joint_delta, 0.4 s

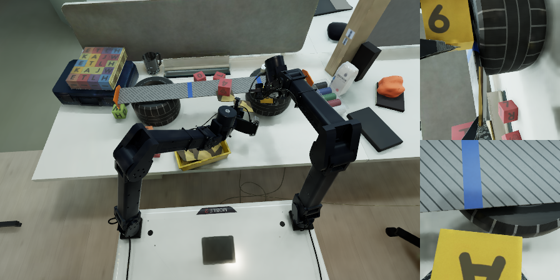R joints 11 98 90 -45 9 11, 444 -231 186, 58 -3 -82, -4 -100 1, 44. L joints -55 112 74 20 -20 86, 384 -118 171, 80 -52 -31, -26 18 -95, 0. Camera -197 9 858, 55 0 -84, -4 -100 -3

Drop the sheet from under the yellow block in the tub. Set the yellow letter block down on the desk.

R481443302675468450487 L500379393410511476499
